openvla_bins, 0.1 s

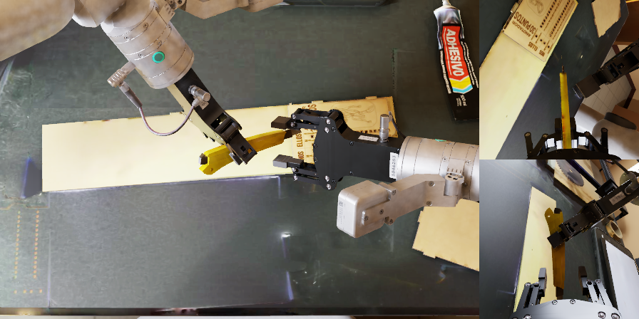R 56 -18 786, -88 -16 44, -6 -89 -44, 42. L -6 -11 789, 47 62 63, 54 36 -76, 10. Camera 871, 0 -26 -97

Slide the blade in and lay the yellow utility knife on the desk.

126 128 130 128 128 128 150 128 128 128 128 128 128 0
